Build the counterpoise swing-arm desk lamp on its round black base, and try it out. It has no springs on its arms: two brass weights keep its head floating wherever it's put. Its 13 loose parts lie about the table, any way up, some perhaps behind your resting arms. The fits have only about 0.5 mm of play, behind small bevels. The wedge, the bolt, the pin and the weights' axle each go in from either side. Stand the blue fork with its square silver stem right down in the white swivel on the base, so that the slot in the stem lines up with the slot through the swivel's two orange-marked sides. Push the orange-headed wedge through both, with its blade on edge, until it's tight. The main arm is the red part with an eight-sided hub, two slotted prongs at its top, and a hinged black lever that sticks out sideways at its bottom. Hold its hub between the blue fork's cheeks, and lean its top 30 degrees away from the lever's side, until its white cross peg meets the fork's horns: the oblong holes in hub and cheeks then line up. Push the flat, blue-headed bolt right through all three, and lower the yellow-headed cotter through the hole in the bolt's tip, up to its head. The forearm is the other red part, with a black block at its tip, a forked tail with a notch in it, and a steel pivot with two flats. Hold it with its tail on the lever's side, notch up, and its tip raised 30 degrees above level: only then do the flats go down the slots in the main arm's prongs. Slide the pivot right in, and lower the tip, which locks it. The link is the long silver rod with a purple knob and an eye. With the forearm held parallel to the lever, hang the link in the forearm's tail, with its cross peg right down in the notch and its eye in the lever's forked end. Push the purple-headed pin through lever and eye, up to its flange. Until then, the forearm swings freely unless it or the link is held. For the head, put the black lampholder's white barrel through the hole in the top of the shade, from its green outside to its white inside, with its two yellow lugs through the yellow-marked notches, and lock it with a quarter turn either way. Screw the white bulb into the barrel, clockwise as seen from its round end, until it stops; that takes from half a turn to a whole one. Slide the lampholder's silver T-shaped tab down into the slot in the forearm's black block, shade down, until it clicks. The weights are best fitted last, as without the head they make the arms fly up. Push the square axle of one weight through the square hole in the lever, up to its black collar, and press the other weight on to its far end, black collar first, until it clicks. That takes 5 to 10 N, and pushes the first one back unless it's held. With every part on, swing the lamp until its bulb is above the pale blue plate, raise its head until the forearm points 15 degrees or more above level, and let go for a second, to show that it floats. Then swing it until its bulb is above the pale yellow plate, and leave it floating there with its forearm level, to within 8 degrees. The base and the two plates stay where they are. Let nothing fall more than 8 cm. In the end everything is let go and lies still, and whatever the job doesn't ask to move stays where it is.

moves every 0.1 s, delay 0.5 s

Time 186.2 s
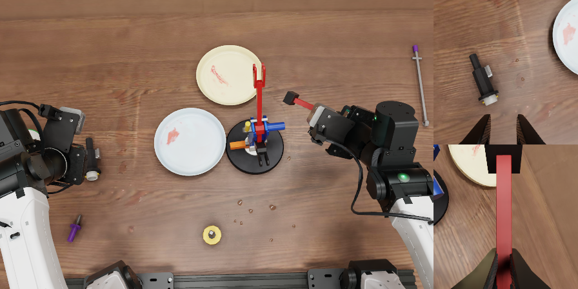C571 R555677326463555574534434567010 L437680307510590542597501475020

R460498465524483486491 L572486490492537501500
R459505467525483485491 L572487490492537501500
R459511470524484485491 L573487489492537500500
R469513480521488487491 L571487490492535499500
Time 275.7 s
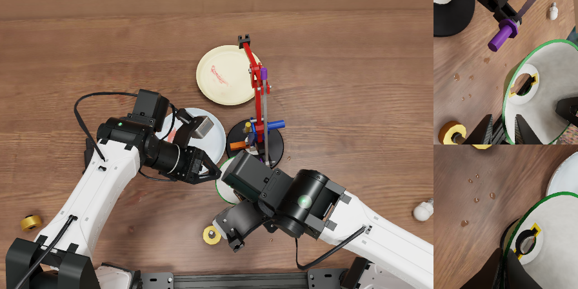C571 R520683285481596521439472574004 L502684298576563487557425466018

L448547527488474526500
L440553529485470529500
L435558528482467531500
L435558526482467531500
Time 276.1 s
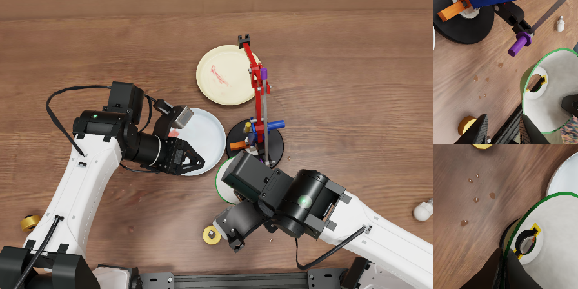C571 R520683285481596521438472573004 L492683304573569498565430469025

L436553525484468531500
L454543519489476524500
L469536515493484517500
L481524507495490511500
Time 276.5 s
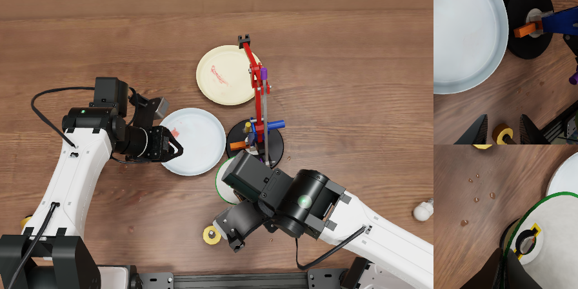C571 R520683285481596521438472573004 L477696315554584508584447495025

L487517501495494508500
L490511499496496506500
L492510499497498505500
L493510499497499504500
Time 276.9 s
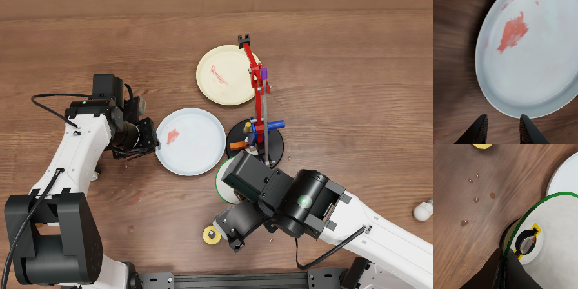C571 R520683285481596521438472573004 L465709321532595508592467522025

L493510499497499504500
L494508500498499503500
L496504500
L498502500
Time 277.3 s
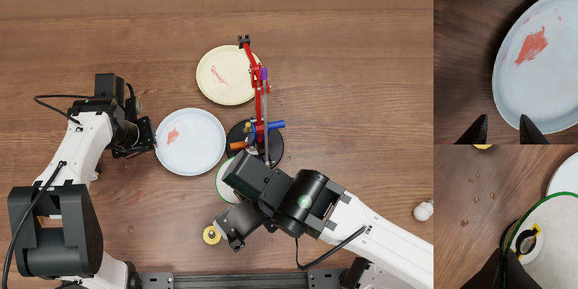C571 R520683285481596521438472573004 L463711322528596508592471526025

hold
hold
hold
hold
